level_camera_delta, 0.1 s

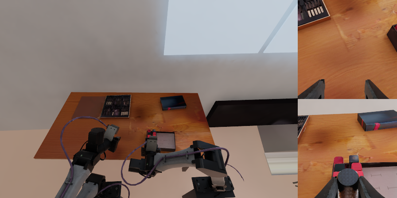R 15 739 332, 7 28 96, 100 1 -7, 19. L -191 711 337, 29 66 69, 92 0 -39, 39. Camera 884, 0 75 67, 100 0 0

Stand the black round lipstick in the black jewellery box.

R490537502500499500481 L499502501500499500501
